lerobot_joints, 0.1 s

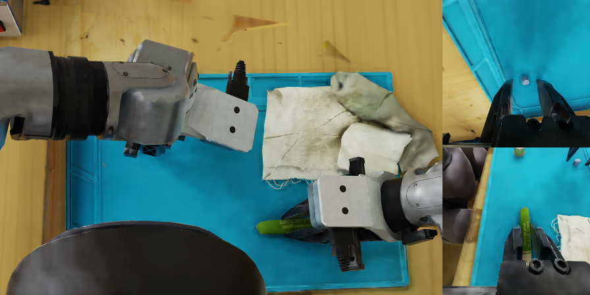R joints -1 -52 17 4 7 -14 69, 151 -145 13, -5 72 -69, 100 6 0, 13. L joints -84 16 -90 8 -28 65 -46, 245 -7 17, 0 1 -100, -97 25 1, 30. Camera 2 0 853, 26 -8 -96, -1 -100 8
{"right_j1.pos": -0.8, "right_j2.pos": -52.1, "right_j3.pos": 16.7, "right_j4.pos": 3.9, "right_j5.pos": 7.4, "right_j6.pos": -14.4, "right_j7.pos": 69.0, "right_grip.pos": 16, "left_j1.pos": -83.8, "left_j2.pos": 16.3, "left_j3.pos": -89.9, "left_j4.pos": 7.8, "left_j5.pos": -27.6, "left_j6.pos": 65.4, "left_j7.pos": -45.8, "left_grip.pos": 37}

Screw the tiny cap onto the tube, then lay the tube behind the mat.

{"right_j1.pos": -0.8, "right_j2.pos": -52.1, "right_j3.pos": 16.7, "right_j4.pos": 3.9, "right_j5.pos": 7.4, "right_j6.pos": -14.4, "right_j7.pos": 69.0, "right_grip.pos": 0, "left_j1.pos": -83.8, "left_j2.pos": 16.3, "left_j3.pos": -89.9, "left_j4.pos": 7.7, "left_j5.pos": -27.6, "left_j6.pos": 65.6, "left_j7.pos": -45.8, "left_grip.pos": 36}
